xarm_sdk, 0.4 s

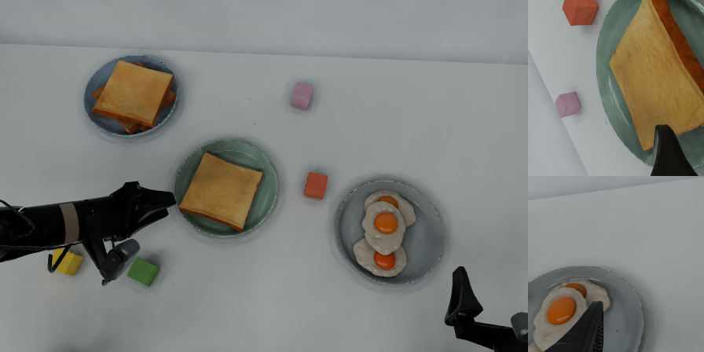R 173 -313 147, 92 -6 -38, -10 -99 -8, 100. L 279 165 80, 37 -73 -57, -29 49 -82, 30. Camera 101 -3 697, 36 2 -93, 4 -100 0
right.set_servo_cartesian([173.0, -312.8, 147.3, -167.7, -67.1, -17.2])
right.set_gripper_position(850)
left.set_servo_cartesian([279.1, 165.1, 80.3, -124.7, -1.4, -151.9])
left.set_gripper_position(255)

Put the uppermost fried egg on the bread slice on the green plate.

left.set_servo_cartesian([277.6, 110.1, 95.7, -130.7, -6.0, -143.1])
left.set_gripper_position(257)
